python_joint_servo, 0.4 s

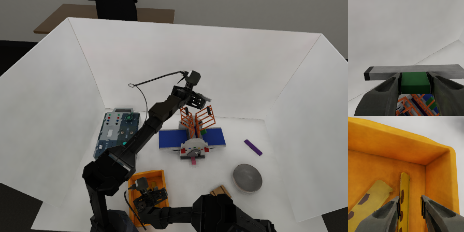R joints 83 41 5 -54 58 93, 189 147 57, 67 -5 -74, 31 -89 34, 24. L joints -31 13 -14 -1 31 1, 520 -26 399, 73 -45 -51, -52 -85 0, 32. Camera -73 63 980, 62 1 -78, 5 -100 3
right.servo_j([1.452, 0.711, 0.081, -0.940, 1.005, 1.625])
right.gripper.move(0.024)
left.servo_j([-0.540, 0.230, -0.251, -0.015, 0.543, 0.009])
left.gripper.move(0.032)

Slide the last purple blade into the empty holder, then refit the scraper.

right.servo_j([1.327, 0.488, 0.207, -0.812, 1.079, 1.576])
left.gripper.move(0.000)
